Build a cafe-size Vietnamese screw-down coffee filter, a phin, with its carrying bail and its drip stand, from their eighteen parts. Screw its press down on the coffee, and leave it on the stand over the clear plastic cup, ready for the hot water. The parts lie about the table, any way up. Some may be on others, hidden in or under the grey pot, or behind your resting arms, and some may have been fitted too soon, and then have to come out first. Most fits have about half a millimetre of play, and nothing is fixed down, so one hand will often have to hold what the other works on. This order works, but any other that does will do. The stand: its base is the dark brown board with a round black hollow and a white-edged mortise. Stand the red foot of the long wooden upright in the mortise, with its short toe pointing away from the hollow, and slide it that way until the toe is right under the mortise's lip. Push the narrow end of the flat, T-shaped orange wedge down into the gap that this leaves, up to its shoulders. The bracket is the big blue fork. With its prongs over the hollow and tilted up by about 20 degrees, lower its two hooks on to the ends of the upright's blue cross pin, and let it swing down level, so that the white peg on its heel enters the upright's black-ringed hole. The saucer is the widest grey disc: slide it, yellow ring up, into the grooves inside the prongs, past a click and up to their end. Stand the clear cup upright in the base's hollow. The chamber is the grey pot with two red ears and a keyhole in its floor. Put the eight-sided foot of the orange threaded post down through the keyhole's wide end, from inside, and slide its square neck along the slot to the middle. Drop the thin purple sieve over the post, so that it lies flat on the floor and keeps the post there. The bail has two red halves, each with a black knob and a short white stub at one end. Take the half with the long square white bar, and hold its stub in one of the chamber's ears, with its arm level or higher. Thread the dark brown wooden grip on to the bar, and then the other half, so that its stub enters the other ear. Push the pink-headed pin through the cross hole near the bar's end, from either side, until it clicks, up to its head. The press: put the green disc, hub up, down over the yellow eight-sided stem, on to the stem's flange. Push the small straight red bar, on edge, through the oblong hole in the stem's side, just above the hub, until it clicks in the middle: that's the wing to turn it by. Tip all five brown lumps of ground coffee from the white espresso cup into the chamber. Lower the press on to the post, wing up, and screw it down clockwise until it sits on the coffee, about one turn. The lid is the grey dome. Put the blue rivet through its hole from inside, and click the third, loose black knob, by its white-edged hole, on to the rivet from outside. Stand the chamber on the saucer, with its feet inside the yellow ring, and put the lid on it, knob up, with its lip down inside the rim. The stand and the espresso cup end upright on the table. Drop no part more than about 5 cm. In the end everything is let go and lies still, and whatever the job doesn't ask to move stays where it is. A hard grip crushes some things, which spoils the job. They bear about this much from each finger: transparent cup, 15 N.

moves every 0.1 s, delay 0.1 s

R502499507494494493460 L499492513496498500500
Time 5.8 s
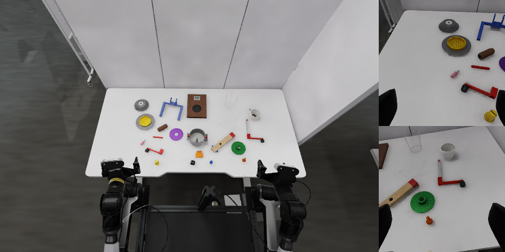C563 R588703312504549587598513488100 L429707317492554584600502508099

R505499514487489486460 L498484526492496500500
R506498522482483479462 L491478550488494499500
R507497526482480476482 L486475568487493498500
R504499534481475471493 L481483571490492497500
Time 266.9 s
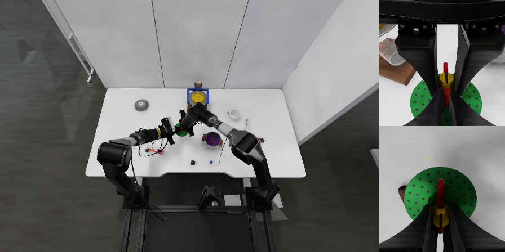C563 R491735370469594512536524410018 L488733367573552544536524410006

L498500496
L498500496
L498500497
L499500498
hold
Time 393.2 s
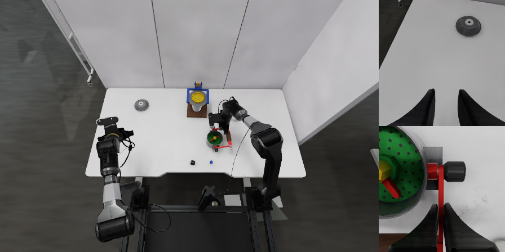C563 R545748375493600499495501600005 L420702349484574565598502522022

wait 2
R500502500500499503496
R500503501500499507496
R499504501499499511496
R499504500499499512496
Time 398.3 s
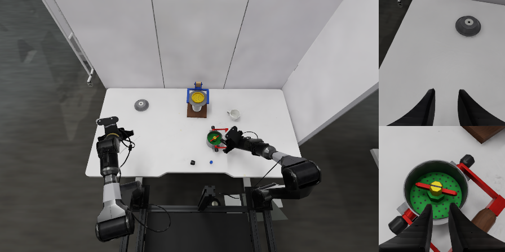C563 R544739356447569548567500575016 L420702349484574565598502522022

R497505499
R498505498
R498505498
R498506498
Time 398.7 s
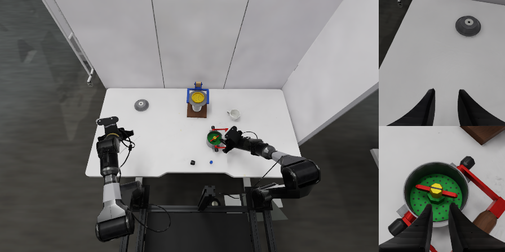C563 R543739356446569548567500574016 L420702349484574565598502522022

R498505498
R499503499
hold
hold
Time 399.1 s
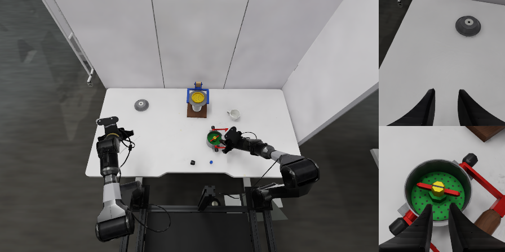C563 R543741355446570547567501574016 L420702349484574565598502522022

hold
hold
R497502501500500500540
R494505503500499500540
R493507504500499500540
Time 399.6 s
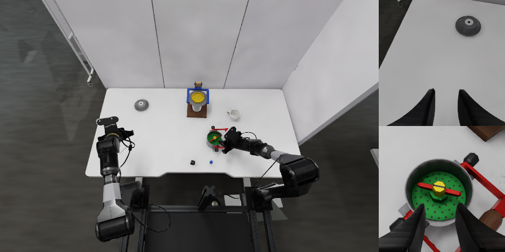C563 R542742355446570546566502575049 L420702349484574565598502522022

R492507506500500500540
R492505508501500500537
R491504509501501500520
R492504511502501500506
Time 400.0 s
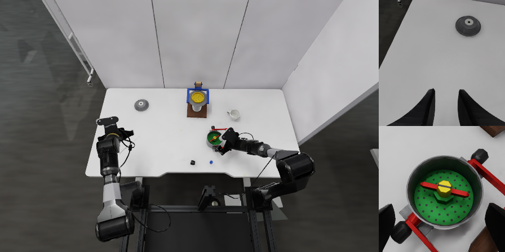C563 R540745355446571545566503575098 L420702349484574565598502522022

R492505511
R493505512
R492505512
R491506513
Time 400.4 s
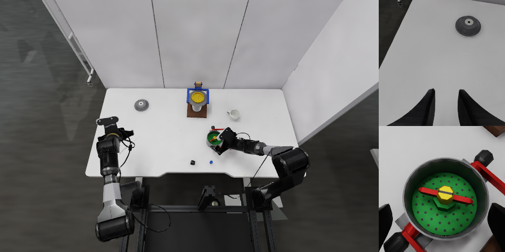C563 R538748357447571545567502575098 L420702349484574565598502522022

R490506512
R490505512
R490504512
R492501509
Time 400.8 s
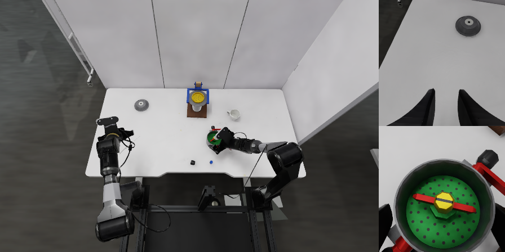C563 R536752360447572545567502574098 L420702349484574565598502522022

R494498507
R497497505
R498496504
R498496504
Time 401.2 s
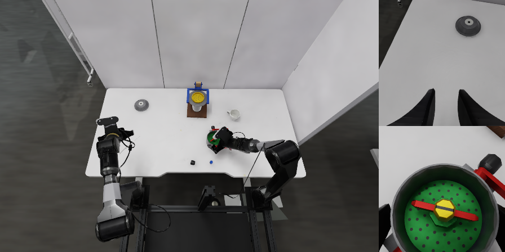C563 R535752361447571546567502575098 L420702349484574565598502522022

R498496504
R498497504
R499498503
hold
hold
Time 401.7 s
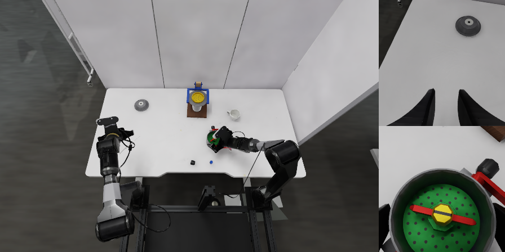C563 R534752362447571546567501575098 L420702349484574565598502522022

hold
R501499501
R502499502
R502499502
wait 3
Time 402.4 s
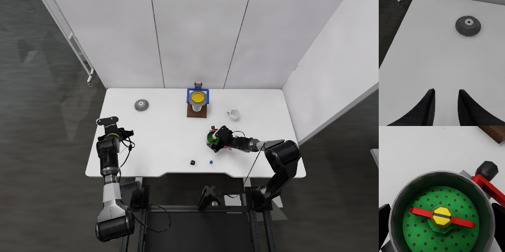C563 R534751362446571546567501575098 L420702349484574565598502522022

hold
R501500500500500500460
R501500500500500501460
R500500500500500501460
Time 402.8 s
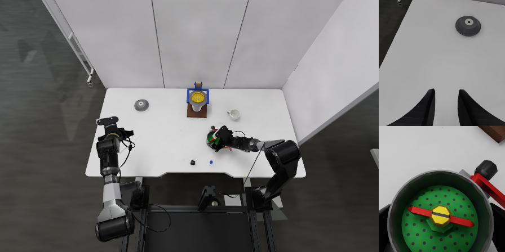C563 R534751362446571546566501575091 L420702349484574565598502522022

R500500500500500500460
R500500500500501500460
hold
hold
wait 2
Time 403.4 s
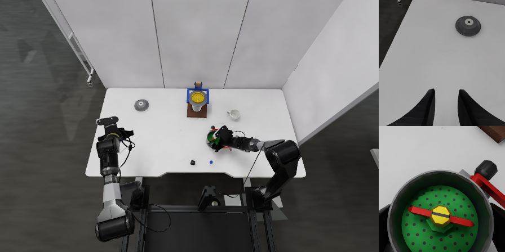C563 R534751362446570546567502574091 L420702349484574565598502522022

hold
hold
hold
hold
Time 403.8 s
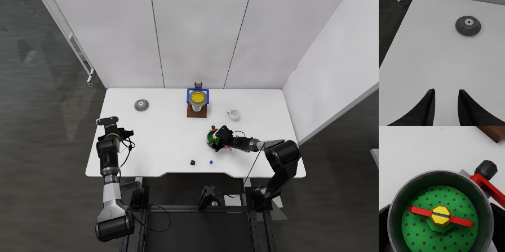C563 R535751362447570547567502574091 L420702349484574565598502522022

R500493499
R500487499500499500490
R500481499
R499475501
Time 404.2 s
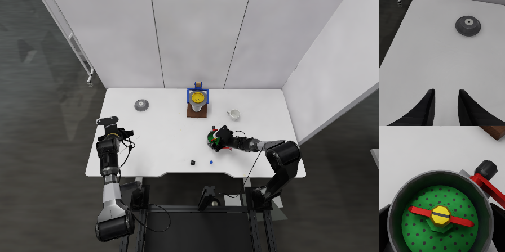C563 R535751361448573545568503574091 L420702349484574565598502522022

R499455514508501501490
R498435527515504503490
R496424543516514507490
R495424551514522512490
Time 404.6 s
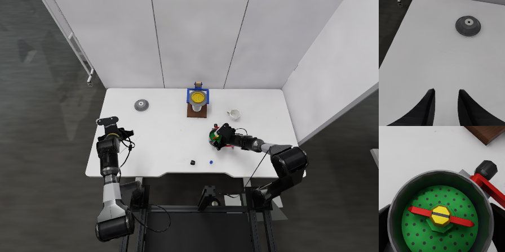C563 R537740366451570552571497570091 L420702349484574565598502522022

R498432561509533511490
R502438569506540509490
R501435571504540508490
R500432568502537508490
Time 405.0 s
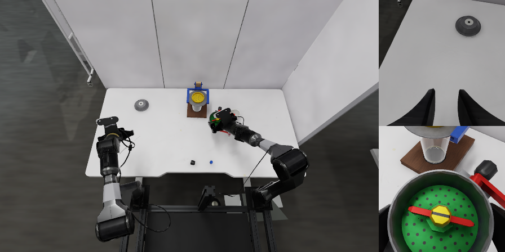C563 R537725386472564572593499537091 L420702349484574565598502522022

R493429563502527506490
R487428560503519505490
R476434556505508502490
R467440554506501500490
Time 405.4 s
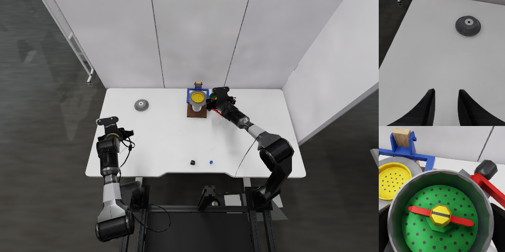C563 R535710407491565575600503509091 L420702349484574565598502522022

R454458541505493497490
R444471530503489495490
R447487512500489498490
R455496501497492501490
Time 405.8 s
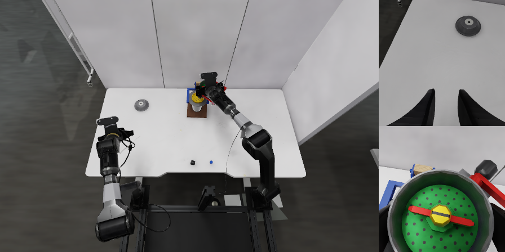C563 R519709419489569572598497517091 L420702349484574565598502522022

R474496498499496503490
R488492501503498504490
R496486504507499504490
R498483507509500504490
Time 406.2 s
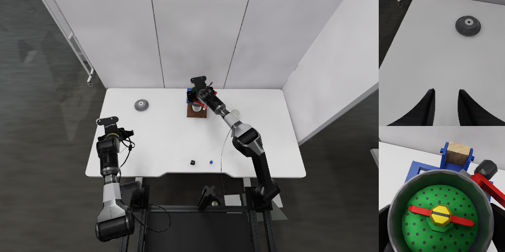C563 R513718417486575565598499521091 L420702349484574565598502522022

R499481507509500504490
R500480506508500503490
R500480505507500502490
R500480505506500502490
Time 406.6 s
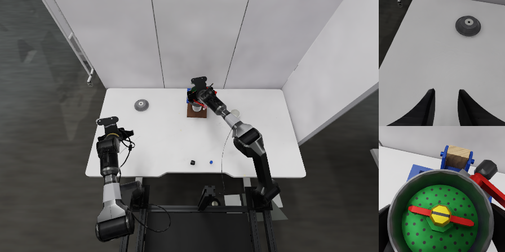C563 R512718417485573567598500521091 L420702349484574565598502522022

R500480505506500502490
R500480505506500502490
R500481504506500502490
R500482504505500501490
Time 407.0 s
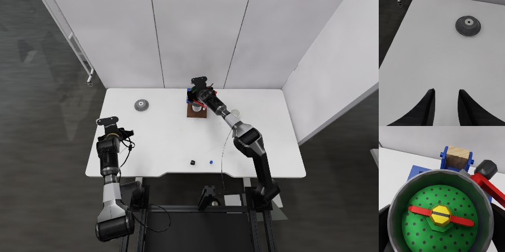C563 R513718418485572568598500521091 L420702349484574565598502522022

R500484503504500501490
R500485502503500501490
R499486501503500502490
R499488501
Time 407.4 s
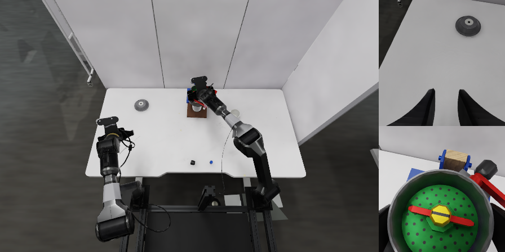C563 R513716418486571569598500521091 L420702349484574565598502522022

R499492501
R499496501
hold
hold
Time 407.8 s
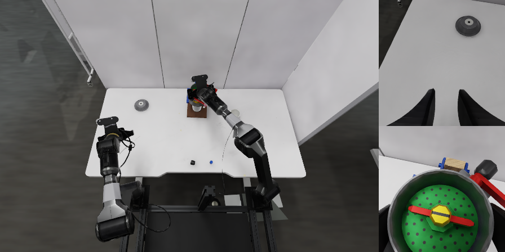C563 R513714419485569571598500521091 L420702349484574565598502522022

hold
hold
R499504500
R500507500
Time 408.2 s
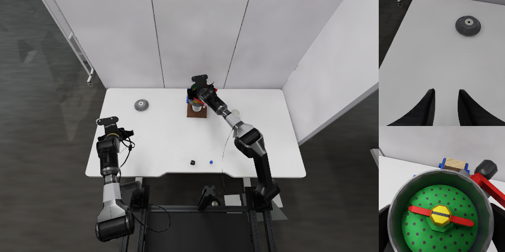C563 R513714419485569571598501521091 L420702349484574565598502522022

R500510500
R501513500499500498490
R501512499
R501512499
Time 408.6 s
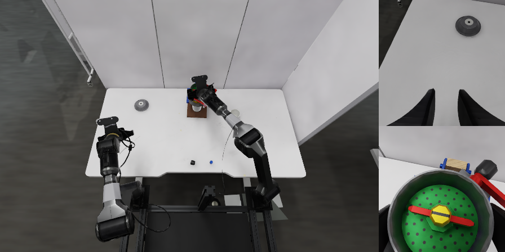C563 R512715419484568571598501521091 L420702349484574565598502522022

R500515499
R500516499
R501517500
R502518500
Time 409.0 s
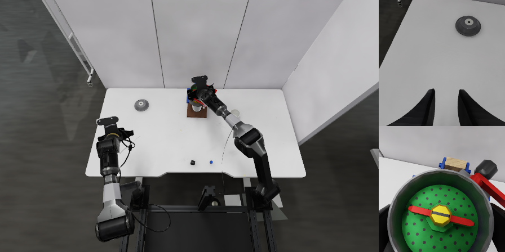C563 R512716419484568572598501521091 L420702349484574565598502522022

R502517500
R503517500
R503516500
R503514500
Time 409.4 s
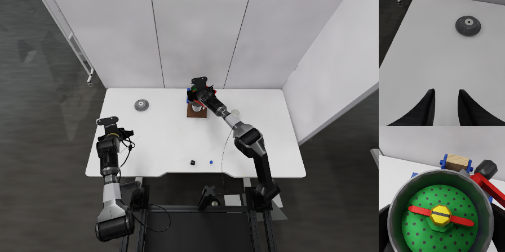C563 R512718419484568572598501521091 L420702349484574565598502522022

R503513500
R503513500
R503513500
R502512499
R502512499
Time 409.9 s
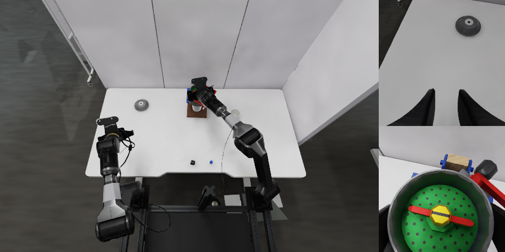C563 R512718419484567572598501521091 L420702349484574565598502522022

R501511499
R502510498
R502510498
R502509499
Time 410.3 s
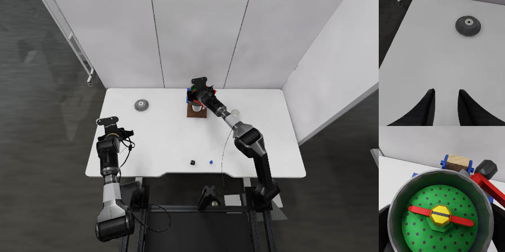C563 R512718419484567572598501522091 L420702349484574565598502522022

R502509499
R502508499
R502508499
R501507499
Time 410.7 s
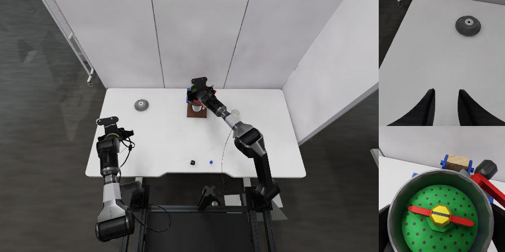C563 R512718419484567572598501521091 L420702349484574565598502522022

R501507499
R501507499
R501506499
R501506499
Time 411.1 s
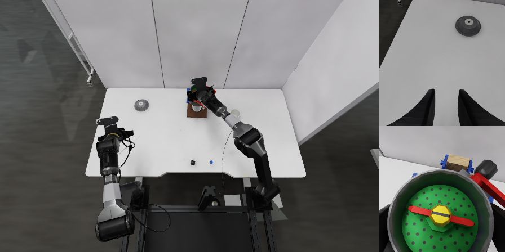C563 R512718419484567572598501521091 L420702349484574565598502522022

R501506499
R501505499
R500500500500500500490
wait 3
R500494498
R501488496499500500490
R501489495
R500486496
R500482498
R500483498
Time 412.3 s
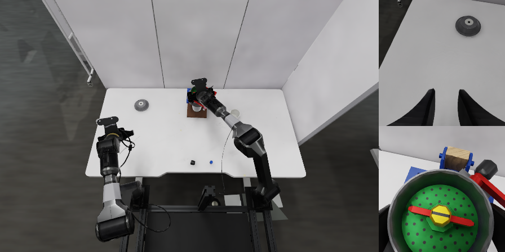C563 R513720419485569570598500521091 L420702349484574565598502522022

R500483498
R500483498
R500483498
R500483498
R500485498
R500486500
R500486500
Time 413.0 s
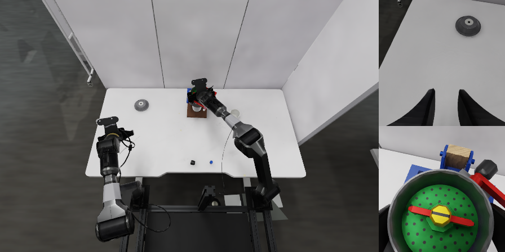C563 R513720418485570570598500521091 L420702349484574565598502522022

R499488501502500502490
R499489502503500502490
R499489502503500502490
R498490503503500502490
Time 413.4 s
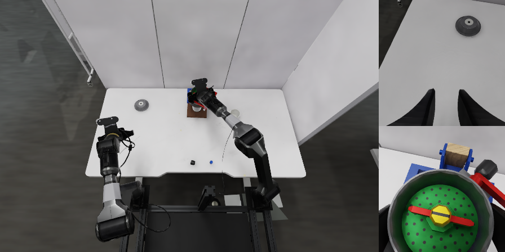C563 R513719417485571569598500521091 L420702349484574565598502522022

R498492503
R498494503
R498495503
R498496503
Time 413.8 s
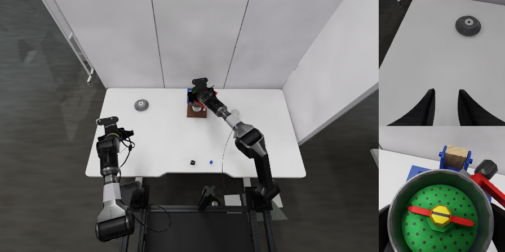C563 R513718417485570570598501520091 L420702349484574565598502522022

R498496502
R498496502
R498497502
R498498501
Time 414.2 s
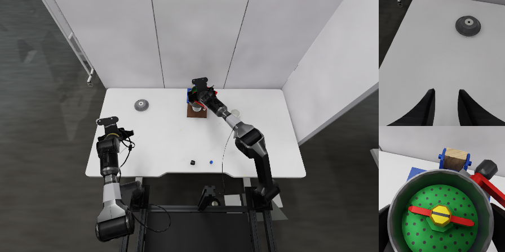C563 R513717417485569570598500521091 L420702349484574565598502522022

hold
hold
hold
hold
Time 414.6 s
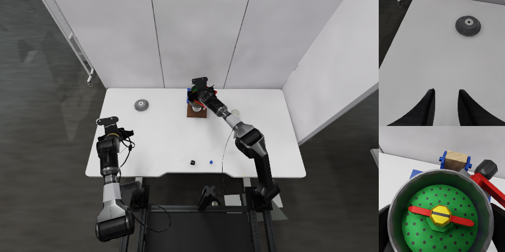C563 R513717418484569571598501521091 L420702349484574565598502522022

R499502501
R499502501
R499504501
R499507501
R499510501
R500512500
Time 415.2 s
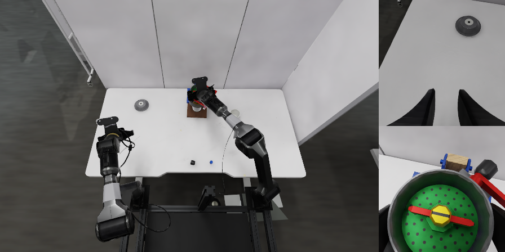C563 R512716418484568572598501521091 L420702349484574565598502522022

R500514500
R501517500
R501517499498500498490
R501517499498500498490
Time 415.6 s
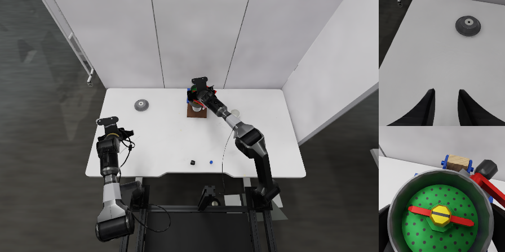C563 R512717418483567572598502521091 L420702349484574565598502522022

R501518499497500498490
R501518499497500498490
R501517499498500498490
R501515499498500498490
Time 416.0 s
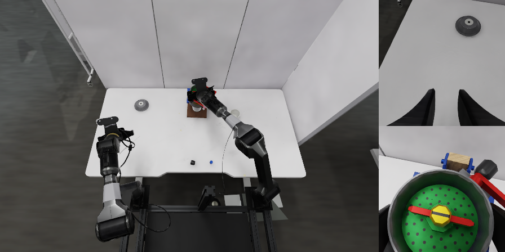C563 R512718419483567572598502521091 L420702349484574565598502522022

R502515499497500498490
R502516498497500498490
R502515498497500498490
R502515498497501498490
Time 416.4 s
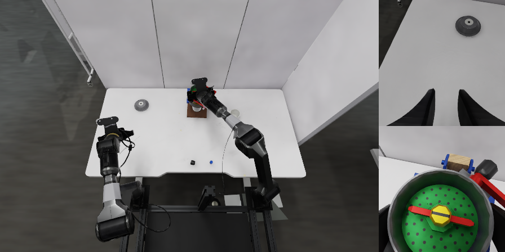C563 R512718419483566573598502522091 L420702349484574565598502522022

R502514498497501498490
R502513498497501498490
R502512498497500498490
R502512498497500498490
R502511498497500498490
R502510498
R502510499
R502509499
R502508499
R502508499
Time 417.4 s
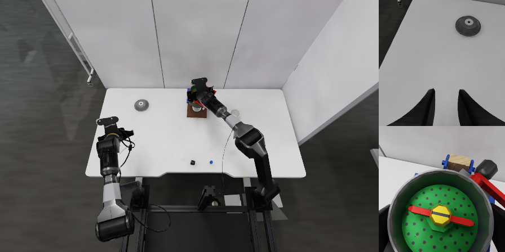C563 R512718419483566573598501522091 L420702349484574565598502522022

R502508499
R500500500500500500490
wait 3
R501499499
R502498498
R503498497
R504497496
R505498495
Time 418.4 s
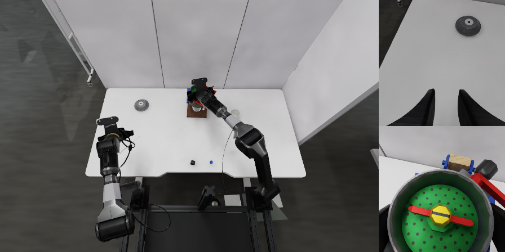C563 R512718419482566573597501523091 L420702349484574565598502522022

R505499494
R505500495
R504501496
R504502496
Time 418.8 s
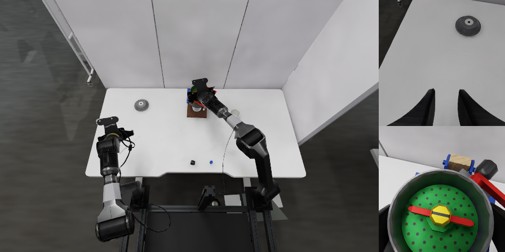C563 R512718418481565573597502524091 L420702349484574565598502522022

R504504497
R503506497
R503507497
R504507497
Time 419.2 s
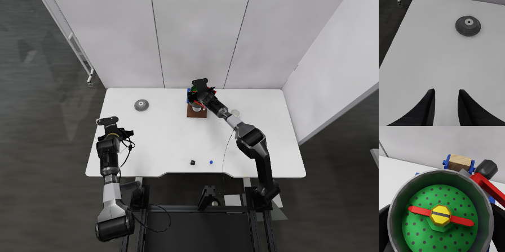C563 R512718418481565574597502524091 L420702349484574565598502522022

R504507497
R504507497
R504507497
R504507497
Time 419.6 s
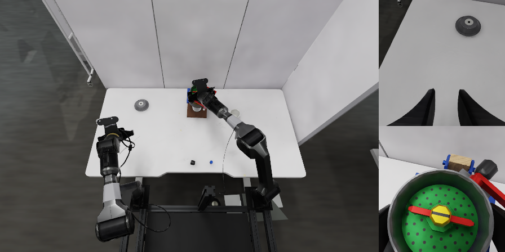C563 R512718418481565574597502524091 L420702349484574565598502522022

R503507497
R503506497
R502506498
R502505498
